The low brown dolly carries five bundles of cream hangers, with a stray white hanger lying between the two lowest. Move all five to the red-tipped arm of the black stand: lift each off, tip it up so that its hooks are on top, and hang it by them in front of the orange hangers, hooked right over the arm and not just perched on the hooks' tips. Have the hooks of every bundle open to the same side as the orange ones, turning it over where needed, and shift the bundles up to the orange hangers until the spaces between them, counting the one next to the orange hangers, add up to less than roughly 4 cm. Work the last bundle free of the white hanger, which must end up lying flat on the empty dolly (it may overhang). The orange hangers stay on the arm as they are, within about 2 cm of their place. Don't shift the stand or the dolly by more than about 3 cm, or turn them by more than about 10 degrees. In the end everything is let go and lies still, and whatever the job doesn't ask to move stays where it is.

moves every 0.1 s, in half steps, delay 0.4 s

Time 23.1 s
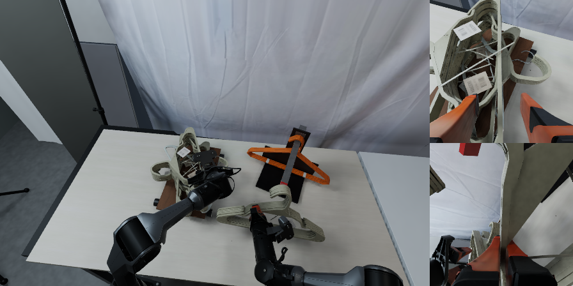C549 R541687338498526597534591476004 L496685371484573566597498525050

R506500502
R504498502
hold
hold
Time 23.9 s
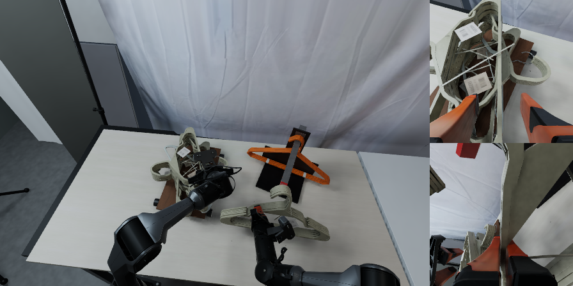C549 R543689338501526597541588476004 L496684371484573566597498526050

R511496549516514501497
R512490555514512505497
R516488565512514505497
R520490569510514505497
R523502571510508503497
R525512573510504503497
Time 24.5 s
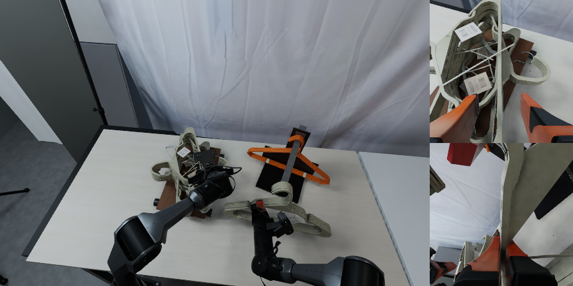C549 R546690346509519598543588479004 L496684371484573566597498526050

R518516565510500503497
R516514567508498505497
R519512573508498505497
R521510577508500505497
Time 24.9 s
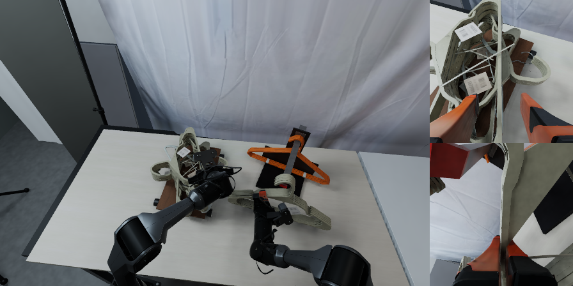C549 R552692358516514598543588480004 L496684371484573566597498526050

R523502579506498506497 L499524508
R525494581504498506497 L497546514
R525488575502498506497 L493558518
R525486577502500506497 L493562520
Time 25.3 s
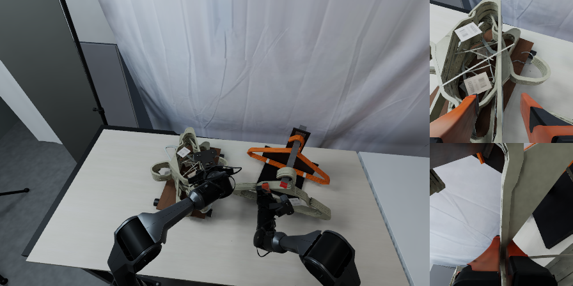C549 R557696369516511598544588483004 L496684371484573566597498526050

R527486578502500506497 L493556518
R527486574504500506497 L493550516
R527484574504504506497 L495538512
R525482571504508506497 L495528510
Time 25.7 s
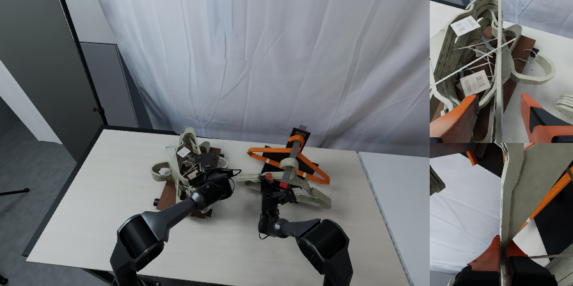C549 R561698380515511598543589483004 L496690372483573566596499526050

R524482565502510506497 L495522508
R522482555502510504497 L494520506
R515484539502508504497 L494518504
R512484531502510506497 L494514502
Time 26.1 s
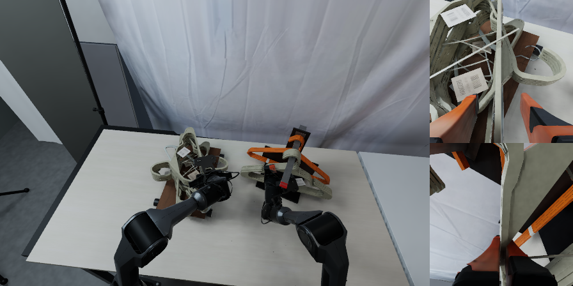C549 R567698393517511598542589483004 L496697375483573566596498526050

R512484527502510506497 L494510500
R510484527502510506497 L494510500
R510484523502510506497 L494510500
R509484521502510506497 L496506500
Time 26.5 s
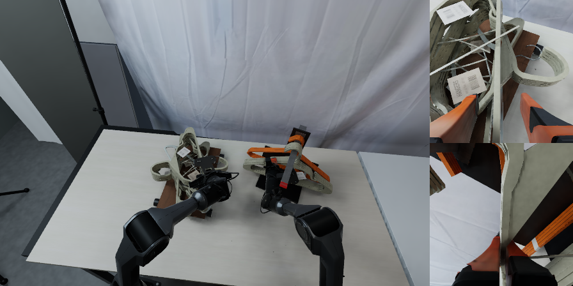C549 R570698400521511597542589481004 L496699375483573566596498526050

R507484520502508506497 L498504500
R505486520504506506497 L498502500
R505488518504504504497
R503488514502502504497
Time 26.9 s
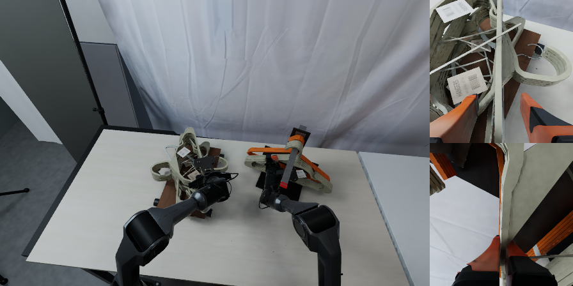C549 R572699404526511596541589479004 L495700375483573566596498526050

R501488508
R498486506502502506497
R498486506502500506497
R498486506502500506497
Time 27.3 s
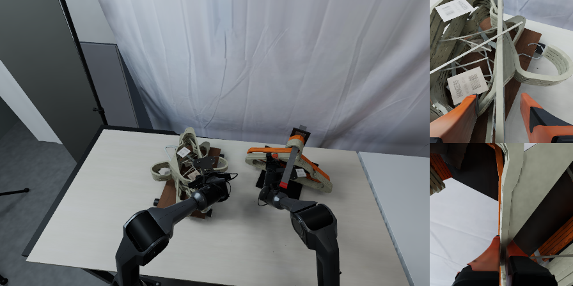C549 R573699406528510595541589478004 L495700375483573566597499526050

R498488506502500506497
R498488504502500506497
R498490502
R500492500
R500492500
R500494500
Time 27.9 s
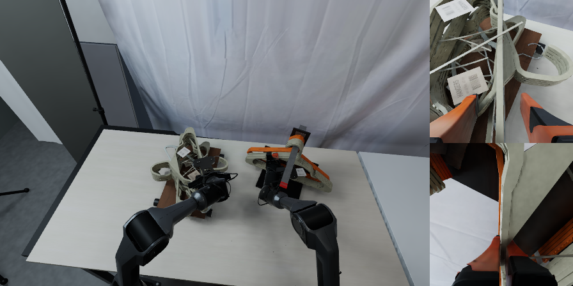C549 R573699407528510595540589479004 L495700375483573566597499526050

R500494500
R500494500
R500496500
R500496500
R502496500
R502496500
hold
R502498500500502500540 L500498500500500500460
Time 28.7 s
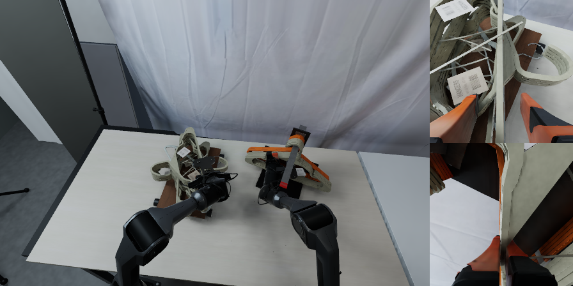C549 R572698407527511596539590479004 L495700375483573566597499526050

R500498500500502500540 L500498500500500500460
R500500500500500498529 L500500500500502500465
R500506498498500498510 L500500500500500500484
R500506498
R500506498
R500506498
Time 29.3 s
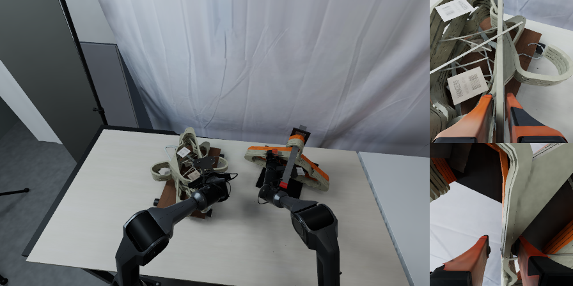C549 R573697407528510595538590480038 L495700376483573566597499526011

R500506498
R495506488 L500488500
R492508476 L500476500
R485512449 L502454500
R477514429 L502434500
R476512439 L500436500
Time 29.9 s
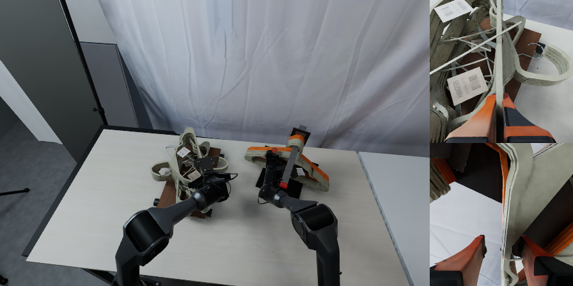C549 R573697407528510595538590479044 L495700376483573566597499526005

R468528442498498506500 L494426496505508508496
R460542440498496506500 L491420491509512511496
R458552439496494506500 L491414487511516513496
R450552437495492508500 L491420483511520519496
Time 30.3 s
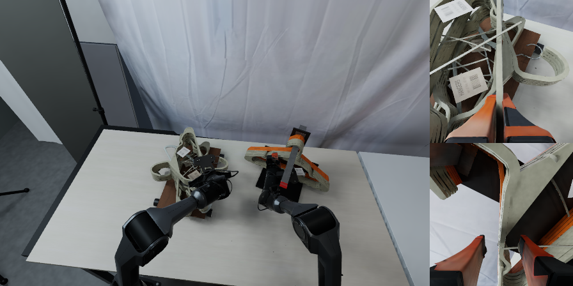C549 R571697398529509595540589480044 L495696375484575565596498527005

R444552437493490508500 L491430479514524523496
R446548441493490508500 L490442477514526527496
R442538442493488508500 L486456471514528531496
R438532440493488508500 L484464469514530533496
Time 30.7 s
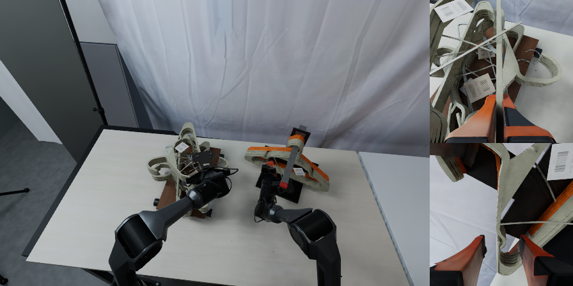C549 R564701389526508596540590481044 L493687372483573567598502522005

R453524451493492508500 L486470477512524527496
R451518449492490506500 L488472477514526529496
R446514443490488507500 L488474471514530533496
R461516454490490507500 L493476478514526525496
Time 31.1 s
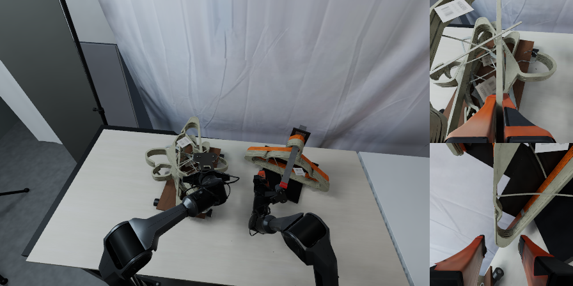C549 R554705380519511598540590482044 L492682367483567572598515509005

R457510453490488505500 L493476478514528527496
R453504449488486505500 L492478472516532529496
R448496443486482505500 L490480467516536535496
R444492441484480505500 L492482464516538537496
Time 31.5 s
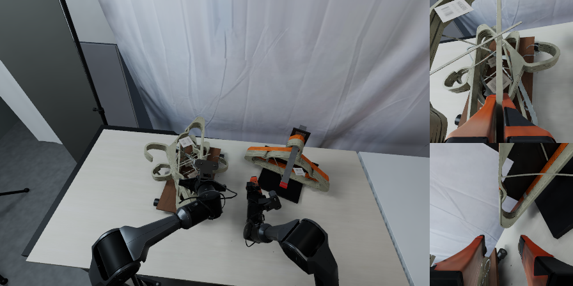C549 R545704373512512598539591484044 L489681362483562577595530497005

R450486445484480505500 L490482465518538537496
R455482449482478503500 L490484465518538537496
R459478451482478503500 L492484464518538537496
R461476452482476503500 L492486464518538537496
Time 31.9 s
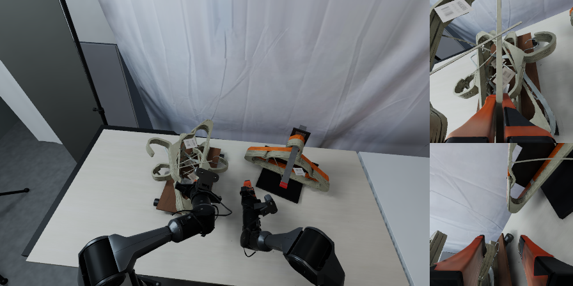C549 R537699366503515599538591485044 L486682356487556582588545483005

R461476452482474503500 L494488466518538537496
R461474452482474503500 L496488466518536535496
R459474451484472503500 L498490468518536535496
R457474449484472503500 L500492468518536535496
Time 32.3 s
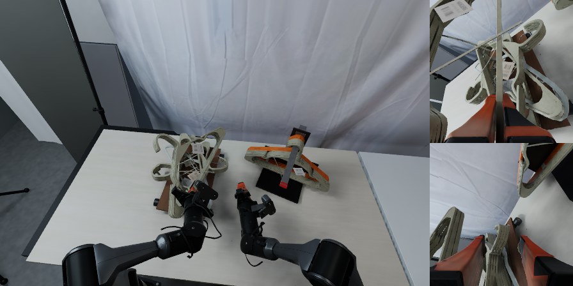C549 R530690359492519598537592485044 L484683349494548587571563470005

R453472449484470505500 L502494472518534535496
R449470447484468505500 L504496472518534535496
R441466448486468507500 L508498473518532535496
R436464446486466507500 L510498475518532535496
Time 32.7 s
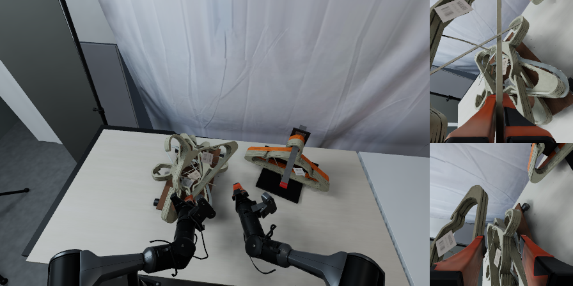C549 R524681352478523595537592486044 L483685342504543590550578461005

R436466446486466507500 L513498479518530533496
R439474450488470507500 L513496485518526529496
R445482455488474507500 L513494489516520523496
R452490463488478507500 L513490491513516517496
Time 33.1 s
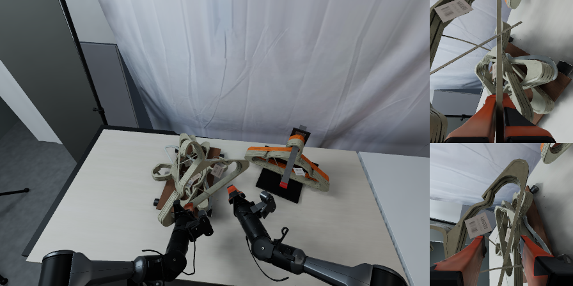C549 R517673345463526589536593487044 L484688337514540591524587458005

R458494469490480505500 L514488495511512513496
R462496470490482505500 L512488497511510509496
R466498474492484505500 L512488499508508507496
R468500476492486505500 L510488499508508507496
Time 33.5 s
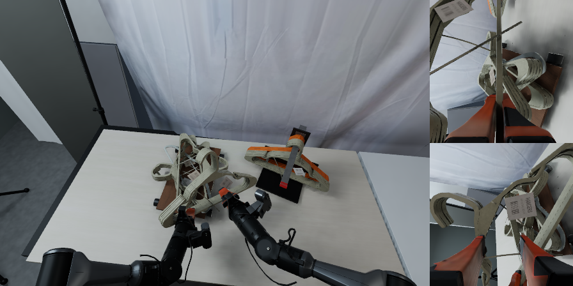C549 R510667339451528583534593489044 L485691334521538590505592460005

R471502478492488505500 L510488499508506507496
R471502478492488505500 L510490499508506505496
R471502478492488505500 L510488499508506505496
R473502480492488503500 L508490501508504505496
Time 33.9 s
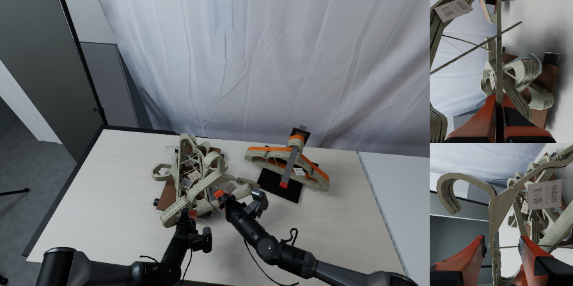C549 R507665337446528579534594490044 L487691333523538590497592462005

R477504483492490503500 L508488501508502503496
R481506485494492502500 L506486502508500501496
R483508487494492502500 L504484504506500500496
R485508487494494502500 L502484506506498498496
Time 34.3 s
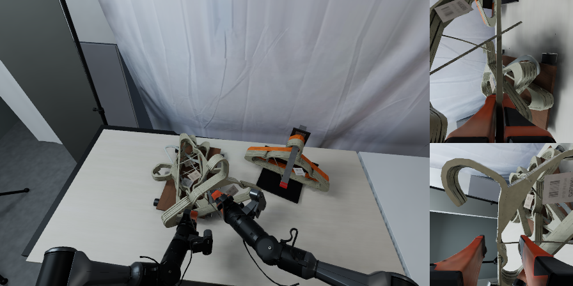C549 R505664335443528577533594490044 L487692332525538589493593463005

R485508487494494502500 L500484506508498497496
R485510489494494502500 L500484506506498498496
R487508491494494502500 L500486504
R490508495494496502500 L500492502
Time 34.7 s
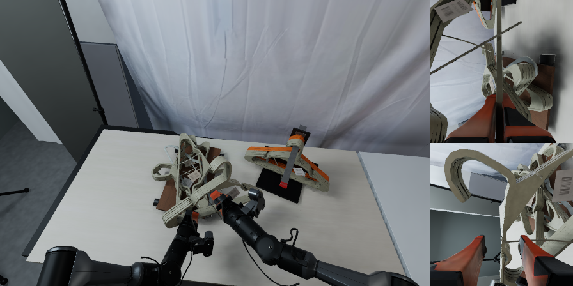C549 R504664335442529576533594490044 L488692332526538589491593463005

R494506498 L500494502
R498504500 L502496502
L504496500
R500504502
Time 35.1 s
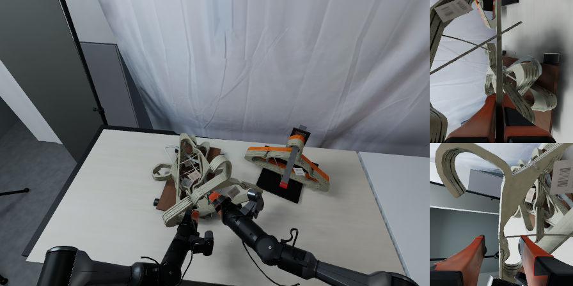C549 R502664333440529574533594489044 L488691332525536590491593466005

hold
hold
hold
hold
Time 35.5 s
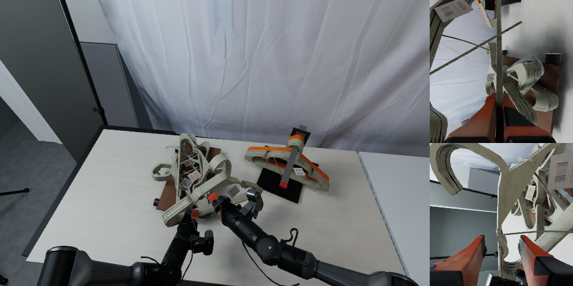C549 R502664333439530574532594489044 L488690333525535590492594466005

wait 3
R483504517502500500500
R472506532504500502500
R466508536
R478504527
R483500523
R485498523504500502500
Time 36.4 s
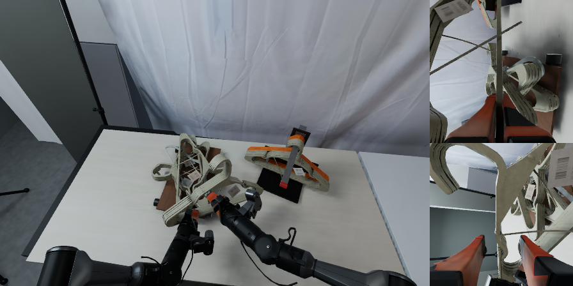C549 R500665334439530574532594488044 L488690333525535590492594466005

R485498523
R487500521506500500500
R489498517
R495498512
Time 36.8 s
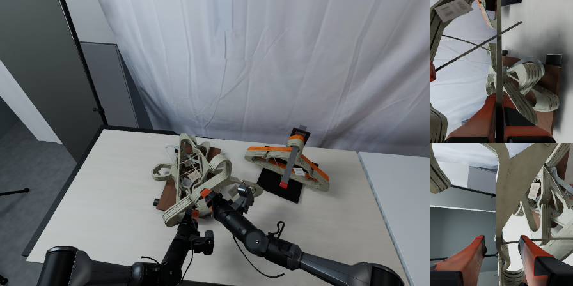C549 R495667339439529574531594488044 L488690333525535590492594466005

R495496514
R495496516504500502500
R493498518
R497498512
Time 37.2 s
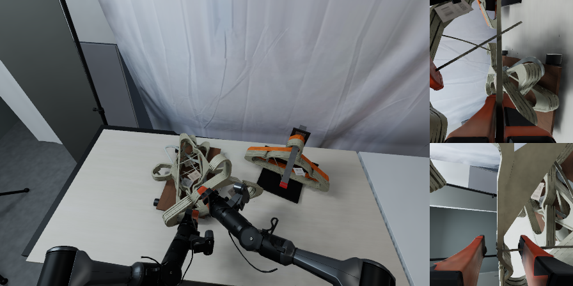C549 R493668341438528574531595489044 L488690333525535590492594466005

R501496508
R502496506
R502496506
R502496506
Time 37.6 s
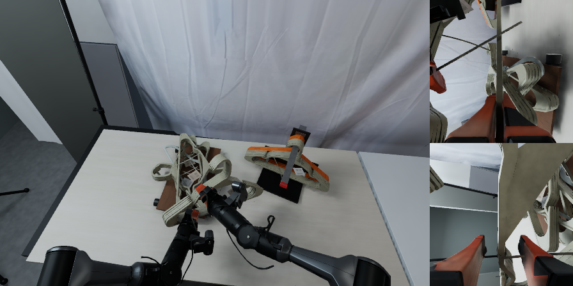C549 R491668343438527574530595490044 L488690333525535590492594466005

R504494504
R504496504
R502496502
hold
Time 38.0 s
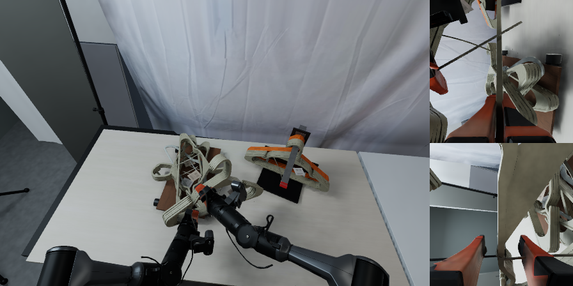C549 R491668343438527574530595490044 L488690333525535590492594466005

hold
hold
R502498502502500500460
R502498502502500500460
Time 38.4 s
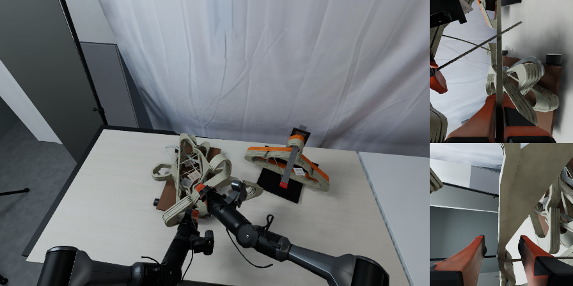C549 R491668343438527574530595491044 L488690333525535590492594466005

R502498500500500500472
R502500500500500500491
R502500500498500500495
R502500500498500500495
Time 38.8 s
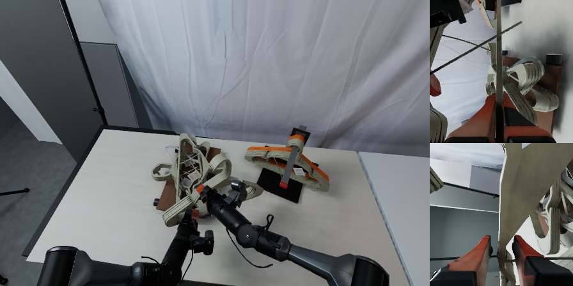C549 R491668344438527574530595491019 L488690333525535590492594466005

R502500500498500500495
hold
hold
hold
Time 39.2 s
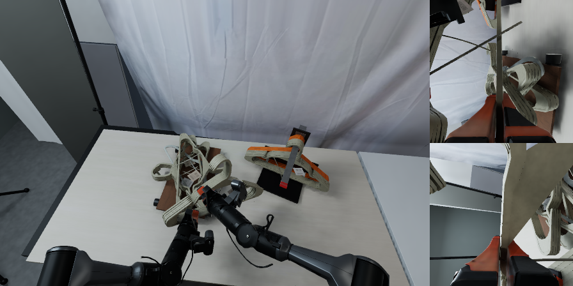C549 R491668344438527574531595492006 L488690333525535590492594466005

hold
L498500500500500500540
L498500500500500500540
L498504500500500500534
